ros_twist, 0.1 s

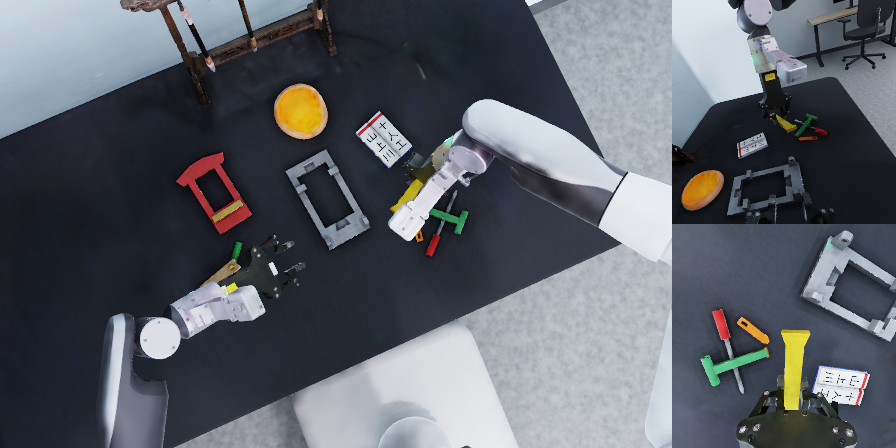R 485 -144 74, 1 25 -97, 83 54 15, 18. L 431 106 141, 20 -87 -44, -97 -10 -23, 32. Camera 332 64 1274, 11 -4 -99, -34 -94 0

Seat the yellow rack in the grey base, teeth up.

right_twist: {linear: {x: -0.013, y: 0.044, z: 0.042}, angular: {x: 0.67, y: -0.03, z: -0.12}}
right_gripper: {position: 0.000}
left_twist: {linear: {x: -0.006, y: -0.118, z: 0.035}, angular: {x: -0.52, y: -0.36, z: -0.41}}
left_gripper: {position: 0.031}
